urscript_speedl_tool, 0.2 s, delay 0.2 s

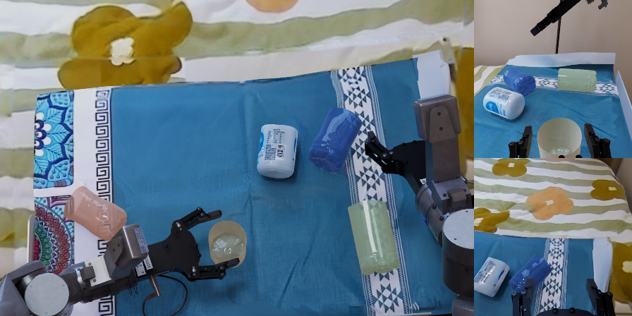R 233 948 385, -16 58 80, 98 -1 20, 70. L -22 1035 251, 93 15 33, 34 1 -94, 69. Camera 1121, 0 94 35, 100 0 0

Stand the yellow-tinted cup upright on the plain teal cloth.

speedl(in_tool([0.000, 0.000, 0.000, 0.00, 0.00, 0.00]), a=5) # right
rq_move(0) # right
speedl(in_tool([0.087, -0.006, -0.036, 0.00, 0.00, 0.01]), a=5) # left
rq_move(0) # left
